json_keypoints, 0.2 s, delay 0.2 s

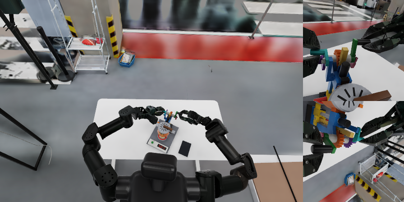R 546 -195 262, 57 58 -58, 82 -40 41, 18. L 577 -62 253, 40 -75 -53, -55 27 -79, 11. Camera -109 45 1399, 56 -1 -83, 2 -100 2
{"right": {"points": [477.1, -263.9, 332.2, 530.4, -187.2, 254.5, 561.3, -202.5, 269.8]}, "left": {"points": [528.6, 27.8, 316.6, 568.2, -57.8, 240.7, 585.4, -66.2, 265.7]}}

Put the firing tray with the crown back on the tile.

{"right": {"points": [477.0, -263.8, 333.6, 522.9, -183.5, 252.2, 569.2, -206.4, 275.2]}, "left": {"points": [531.2, 29.5, 315.4, 565.3, -53.9, 232.1, 593.5, -67.4, 273.1]}}
